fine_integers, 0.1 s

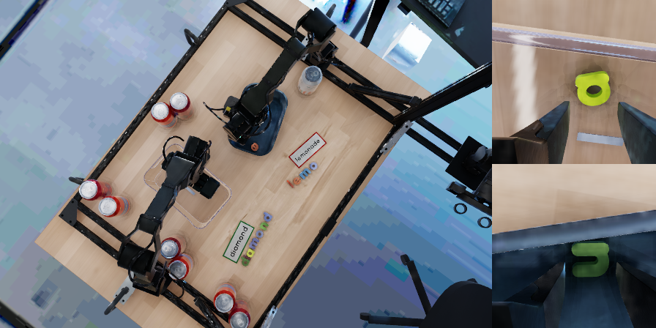R 70 -132 18, 14 2 -99, 16 -99 0, 33. L 94 132 34, 0 2 -100, -100 -5 0, 31. Camera -89 99 1218, 6 -9 -99, -81 -59 1
6982,-13172,1801,-31102,-2516,-2269,3270,9361,13198,3368,-22710,21579,237,3108

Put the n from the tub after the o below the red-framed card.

6983,-13171,1621,-31094,-2523,-2405,1450,9374,13208,3364,-22707,21567,260,3056
